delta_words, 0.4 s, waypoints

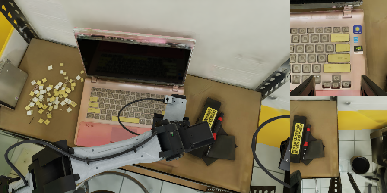R 349 584 71, 14 88 45, 97 -2 -25, 98. L 72 801 198, 3 81 59, 99 5 -11, 53. Camera 895, 0 95 32, 100 0 0

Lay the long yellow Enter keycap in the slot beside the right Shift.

R right 0 open 1 L left 2 up 18 away 3 tipaway 1 ccw 1 tipright 2 open 1
